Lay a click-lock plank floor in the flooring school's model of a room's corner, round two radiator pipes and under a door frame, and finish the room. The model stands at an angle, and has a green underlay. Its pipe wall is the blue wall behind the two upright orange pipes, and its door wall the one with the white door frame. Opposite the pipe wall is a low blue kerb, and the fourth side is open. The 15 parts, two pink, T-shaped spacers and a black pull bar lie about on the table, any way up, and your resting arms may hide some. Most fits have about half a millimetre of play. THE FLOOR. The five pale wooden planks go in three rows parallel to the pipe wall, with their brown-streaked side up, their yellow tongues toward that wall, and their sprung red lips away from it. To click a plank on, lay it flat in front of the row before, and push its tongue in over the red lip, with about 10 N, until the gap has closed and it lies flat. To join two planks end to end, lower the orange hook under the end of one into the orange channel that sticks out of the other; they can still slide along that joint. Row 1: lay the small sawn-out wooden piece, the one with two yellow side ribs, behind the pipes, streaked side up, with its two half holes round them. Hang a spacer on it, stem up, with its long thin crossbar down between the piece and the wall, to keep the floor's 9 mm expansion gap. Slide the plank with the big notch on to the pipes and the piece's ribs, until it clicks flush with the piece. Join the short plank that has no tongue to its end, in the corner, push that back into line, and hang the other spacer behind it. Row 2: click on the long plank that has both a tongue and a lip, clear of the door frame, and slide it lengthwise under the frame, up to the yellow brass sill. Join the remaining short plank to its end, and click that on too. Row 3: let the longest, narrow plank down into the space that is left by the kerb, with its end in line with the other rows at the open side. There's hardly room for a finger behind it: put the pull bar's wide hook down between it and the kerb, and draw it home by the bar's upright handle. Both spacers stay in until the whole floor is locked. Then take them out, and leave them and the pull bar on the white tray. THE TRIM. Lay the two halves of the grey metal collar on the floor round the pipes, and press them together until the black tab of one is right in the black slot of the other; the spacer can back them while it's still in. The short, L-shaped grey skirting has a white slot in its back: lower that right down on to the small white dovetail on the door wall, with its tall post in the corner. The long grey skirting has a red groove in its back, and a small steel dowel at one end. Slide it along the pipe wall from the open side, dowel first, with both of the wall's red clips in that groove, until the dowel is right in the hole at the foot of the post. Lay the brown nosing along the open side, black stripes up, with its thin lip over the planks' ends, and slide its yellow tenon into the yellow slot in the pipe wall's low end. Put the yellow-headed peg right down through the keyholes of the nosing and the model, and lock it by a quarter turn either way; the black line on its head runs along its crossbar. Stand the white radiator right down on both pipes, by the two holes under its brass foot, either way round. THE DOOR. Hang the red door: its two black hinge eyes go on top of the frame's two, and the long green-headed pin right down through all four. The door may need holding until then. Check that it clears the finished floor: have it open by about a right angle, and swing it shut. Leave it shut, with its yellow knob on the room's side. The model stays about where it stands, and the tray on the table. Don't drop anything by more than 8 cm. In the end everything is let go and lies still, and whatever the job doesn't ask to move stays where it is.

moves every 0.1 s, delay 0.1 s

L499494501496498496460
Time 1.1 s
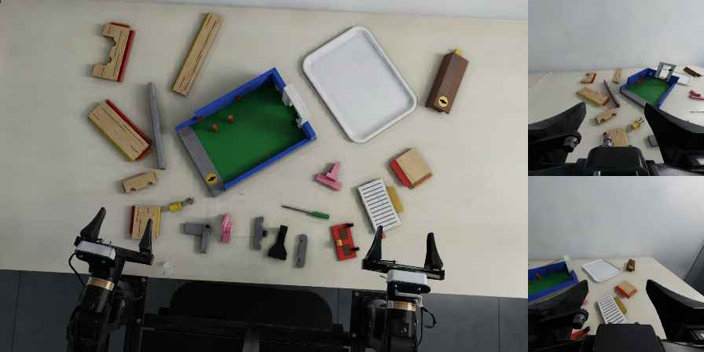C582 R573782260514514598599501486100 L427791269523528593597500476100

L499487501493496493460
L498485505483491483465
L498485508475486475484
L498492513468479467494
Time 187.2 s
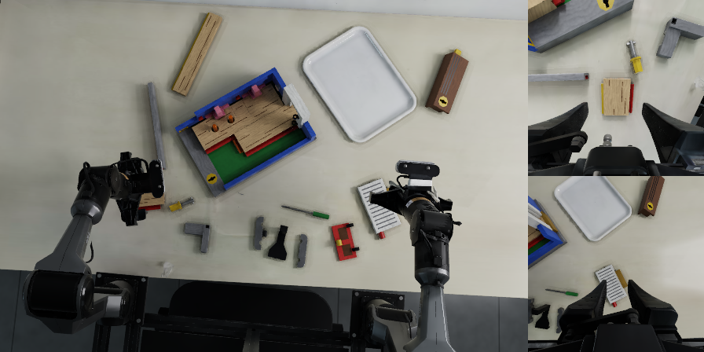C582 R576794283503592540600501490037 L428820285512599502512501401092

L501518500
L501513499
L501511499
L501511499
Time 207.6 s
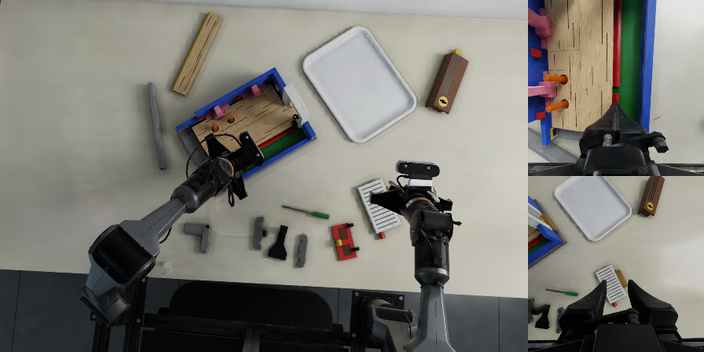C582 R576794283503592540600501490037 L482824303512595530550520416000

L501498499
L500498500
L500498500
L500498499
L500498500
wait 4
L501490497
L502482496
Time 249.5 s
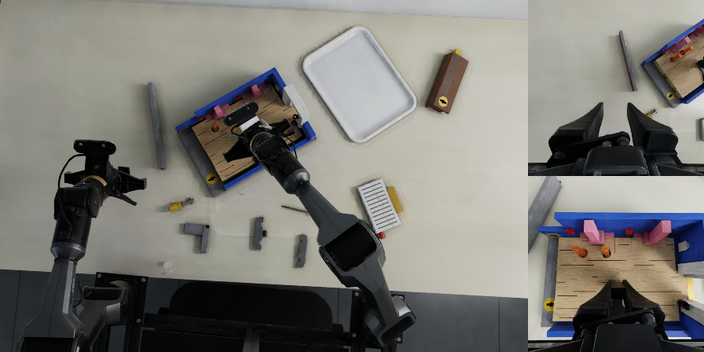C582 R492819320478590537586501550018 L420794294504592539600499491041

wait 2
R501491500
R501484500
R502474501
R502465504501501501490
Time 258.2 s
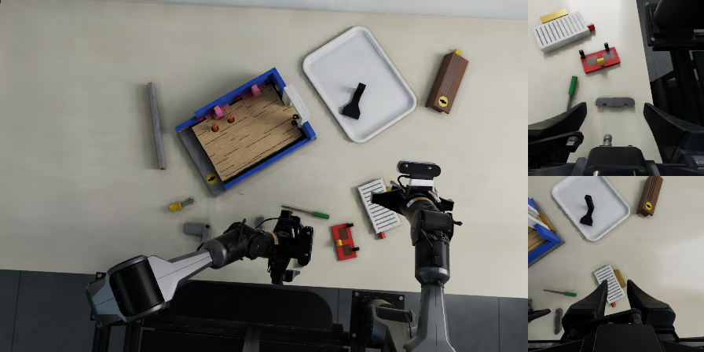C582 R576795283504592540600500490034 L522823250552585492487499401097

L501510499
L500509499
L500509499
L501510499
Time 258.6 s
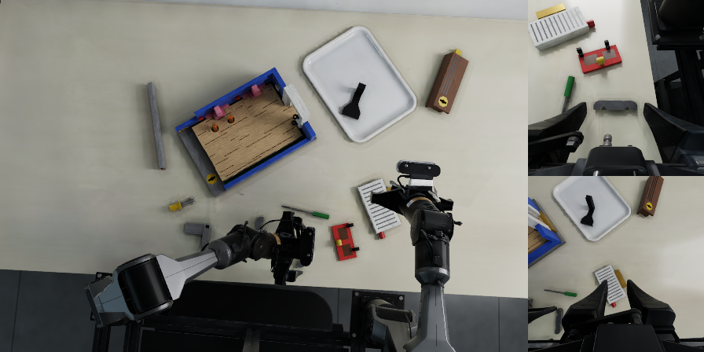C582 R576795283503592540600501490034 L522826250552585493488499401097

L501510499
L501509499
L501507499
L500504500
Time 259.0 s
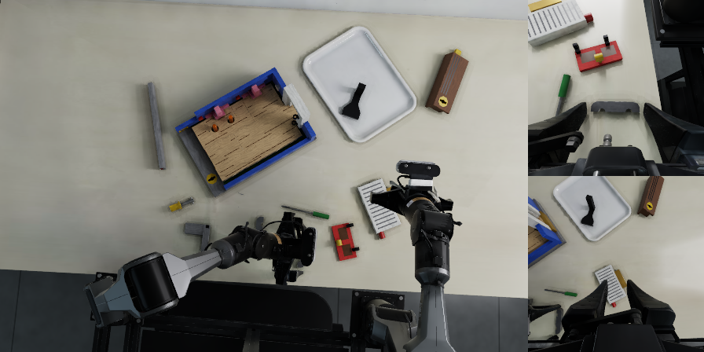C582 R576795283503592540600501490034 L523829250551586493488499401097

hold
hold
hold
L499500500500500500460
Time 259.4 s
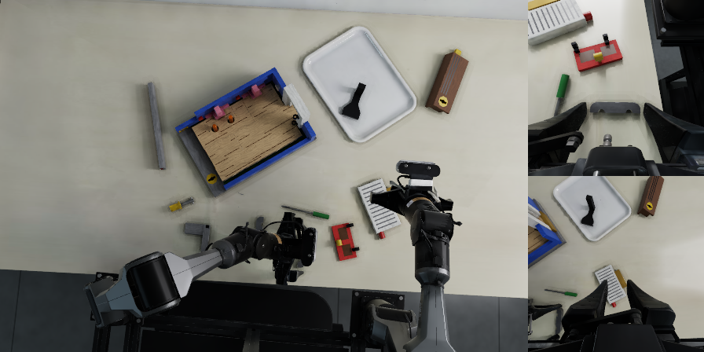C582 R576795283503592540600501490034 L523830250551585493488499401097

L499500500500500500460
L499500500500500500460
L499500500500500500460
L499500500500500500460
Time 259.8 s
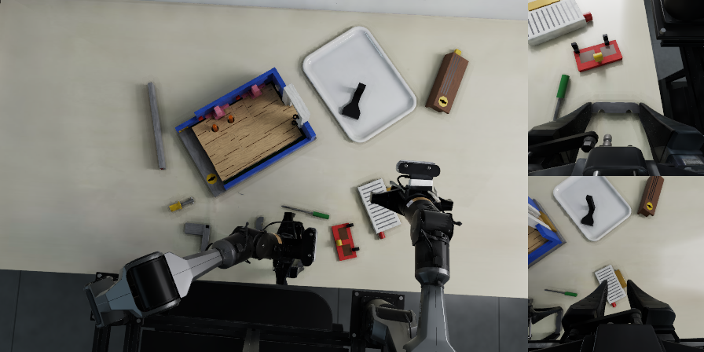C582 R576795283503592540600501490034 L523830250552585493488500401079

L499501499500500500460
hold
hold
L498501499
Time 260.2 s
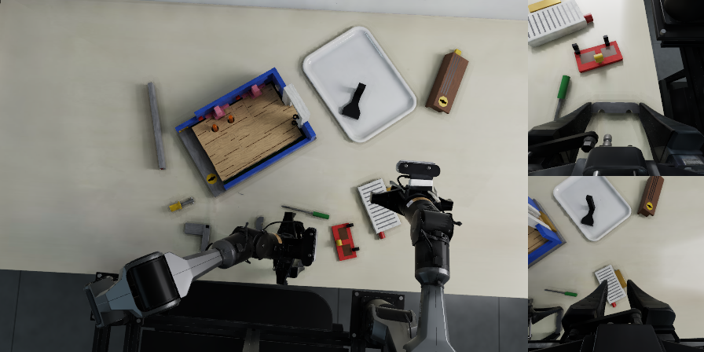C582 R576795283503592540600501490034 L524829250552585493488500401079

L498501499
L498501499
L498501499
L498501499
L498501499
L498501499
L498501499
L498501499
L498501499
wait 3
L499493500
L499487501
L500477501499499500490
L502469502499499500490
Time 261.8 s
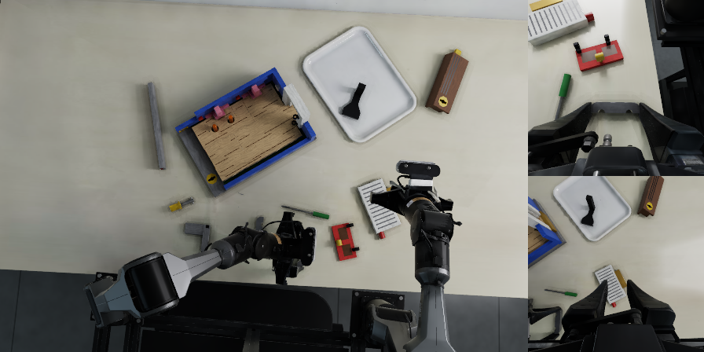C582 R576795283503592540600501490034 L522828250551586494489500401079

L503466509494492502490
L503466518491485504490
L496471533489474508490
L490476543488467511490
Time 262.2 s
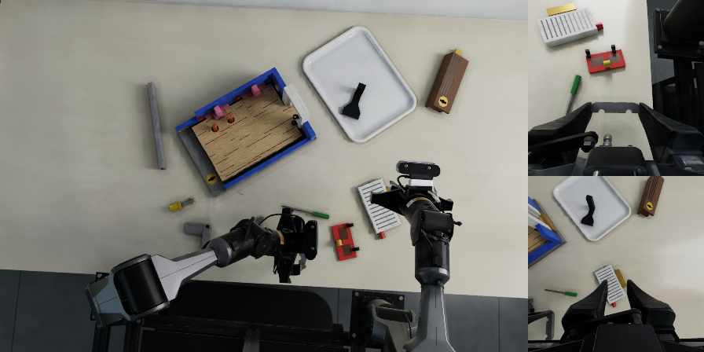C582 R576795283503592540600501490034 L522819253547588492503490401079

L483481554490459513490
L477484562493455514490
L470488569496449514490
L464490573499446514490
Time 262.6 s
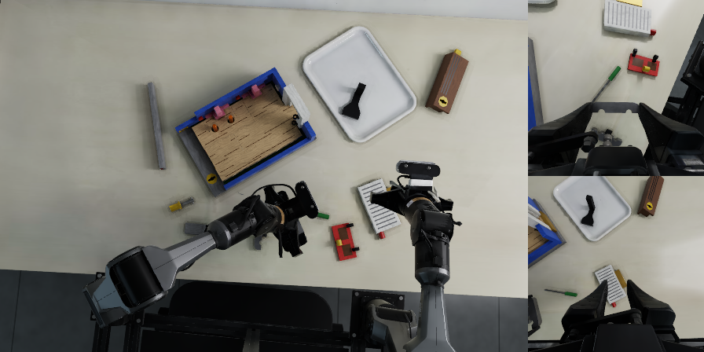C582 R576795283503592540600501490034 L516814272533594504551485415079

L460489575502443512490
L457487576506443510490
L453484575510442508490
L451482573513443506490
